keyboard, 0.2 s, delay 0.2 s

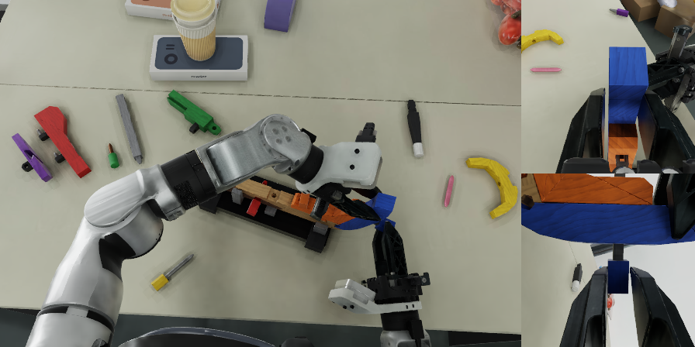R 173 590 180, -10 -11 99, 26 -96 -8, 14. L 153 540 195, 82 48 -31, -36 1 -93, 20. Camera 683, 0 91 41, 100 0 0

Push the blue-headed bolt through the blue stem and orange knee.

R> a2 x14 L> x12
